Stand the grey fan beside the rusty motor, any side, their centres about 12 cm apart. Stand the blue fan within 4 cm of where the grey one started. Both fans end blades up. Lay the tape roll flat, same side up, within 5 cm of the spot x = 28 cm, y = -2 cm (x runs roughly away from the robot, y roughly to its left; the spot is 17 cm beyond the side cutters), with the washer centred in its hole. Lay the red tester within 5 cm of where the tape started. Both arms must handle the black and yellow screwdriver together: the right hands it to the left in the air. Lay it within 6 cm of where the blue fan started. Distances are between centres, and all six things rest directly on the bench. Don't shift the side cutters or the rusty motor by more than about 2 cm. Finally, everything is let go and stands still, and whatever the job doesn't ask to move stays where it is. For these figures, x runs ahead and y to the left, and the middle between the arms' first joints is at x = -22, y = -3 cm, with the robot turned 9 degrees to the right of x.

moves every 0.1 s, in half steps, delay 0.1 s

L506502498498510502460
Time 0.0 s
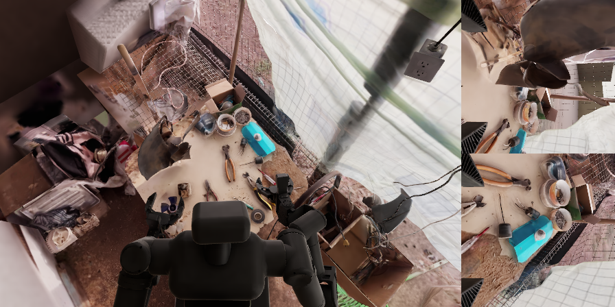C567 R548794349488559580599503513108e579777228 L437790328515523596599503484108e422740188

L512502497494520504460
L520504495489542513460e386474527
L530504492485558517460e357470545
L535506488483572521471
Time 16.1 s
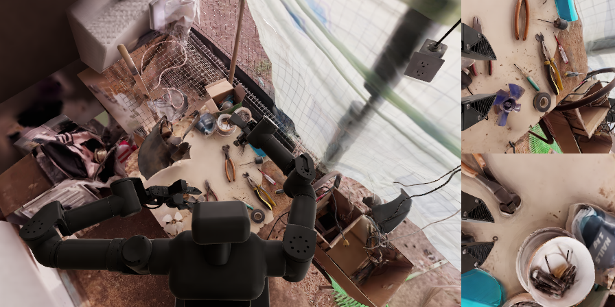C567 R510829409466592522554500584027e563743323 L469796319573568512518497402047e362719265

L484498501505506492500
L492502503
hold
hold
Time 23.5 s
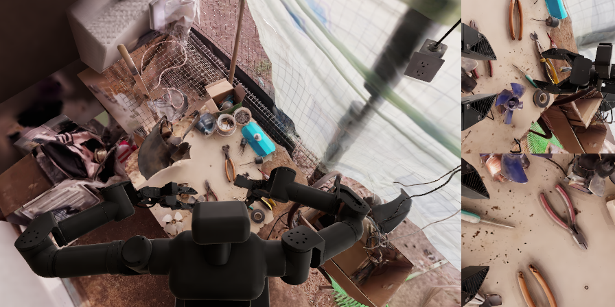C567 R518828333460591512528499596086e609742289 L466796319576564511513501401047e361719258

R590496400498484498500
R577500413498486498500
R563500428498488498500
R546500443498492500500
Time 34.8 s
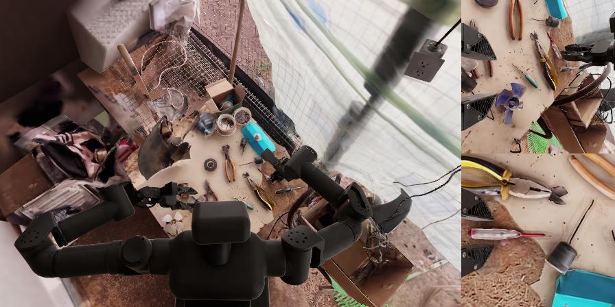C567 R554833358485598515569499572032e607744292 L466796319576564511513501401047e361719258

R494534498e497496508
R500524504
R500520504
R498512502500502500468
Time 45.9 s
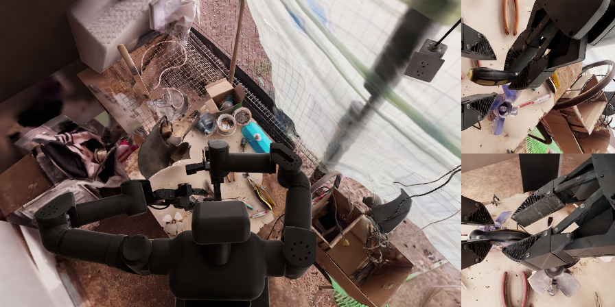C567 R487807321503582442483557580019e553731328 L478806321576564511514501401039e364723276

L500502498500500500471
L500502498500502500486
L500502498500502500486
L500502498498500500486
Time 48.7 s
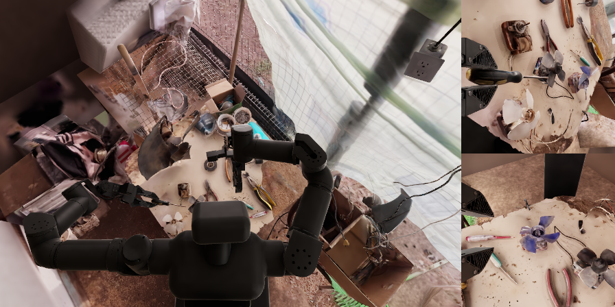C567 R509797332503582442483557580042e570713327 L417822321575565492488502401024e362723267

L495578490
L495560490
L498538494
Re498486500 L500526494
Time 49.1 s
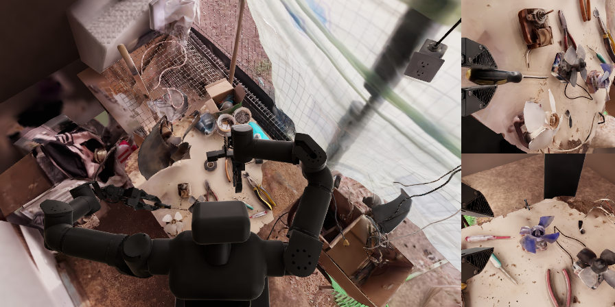C567 R509797332503582442483557580042e570712327 L416834320575566491487501401024e365728276

Re498486500 L498512498498500500515
L500506498500500500515
L500502500500500502513
L500502498500502502506
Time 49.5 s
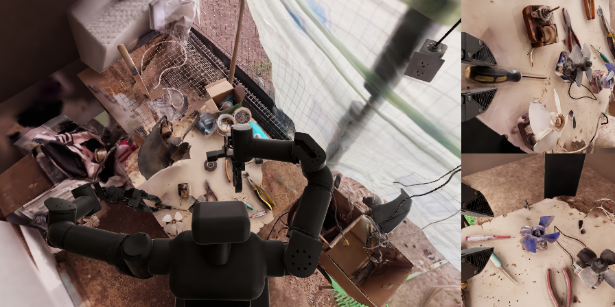C567 R509797332503582443483557580042e569711328 L416836320575566491488501401034e365729278

hold
hold
hold
hold
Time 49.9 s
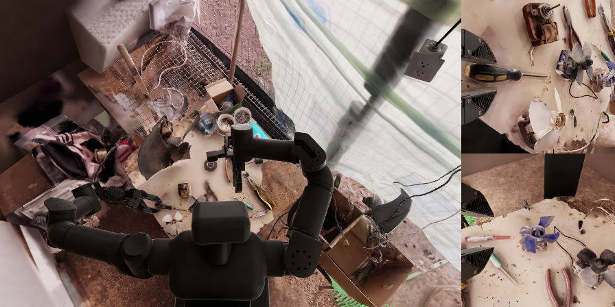C567 R509797332503582442483557580042e569711328 L416836320574566491487500401038e365729277

hold
L492490501
L484478501
L466456506
L457440511
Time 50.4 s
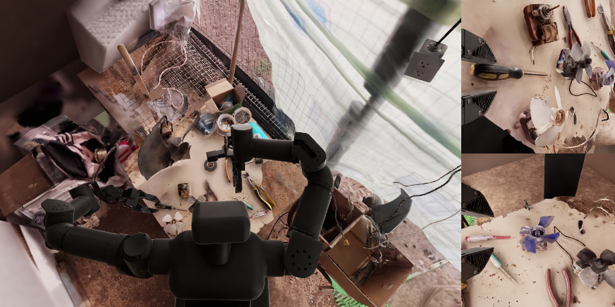C567 R509797332503582442483557580042e569711328 L414833319574567490486500401038e365727276

L465450512
L479464509
L492482505
L498492504
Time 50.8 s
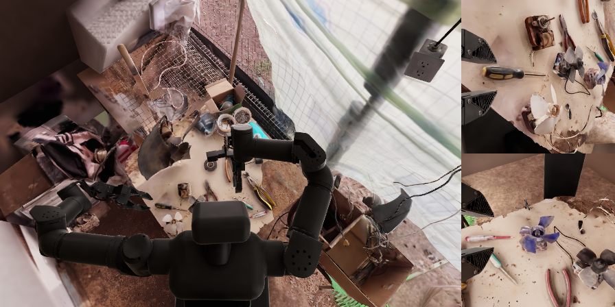C567 R509797332503582442483557580042e569711328 L407825321574567490487500401038e363724271

hold
hold
hold
hold
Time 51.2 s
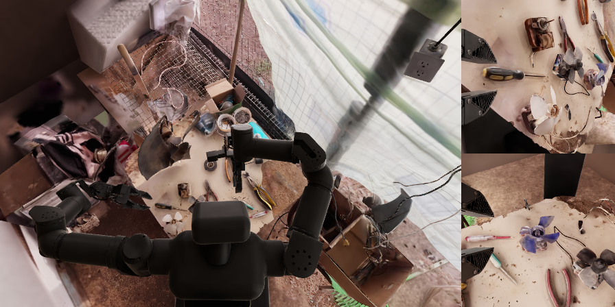C567 R509797332503582442483557580042e569711328 L407824321574567490487501401038e363724270

hold
hold
hold
hold
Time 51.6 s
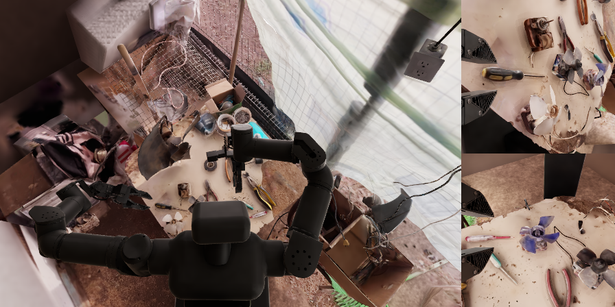C567 R509797332503582442483557580042e569711328 L407824321574566491487501401038e363724270

hold
hold
hold
hold
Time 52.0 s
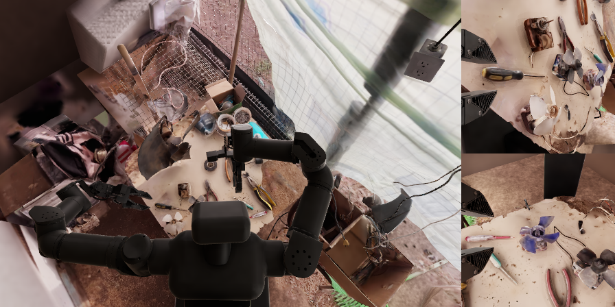C567 R509797332503582442483557580042e569711328 L407824321574566491487501401038e363724270

done
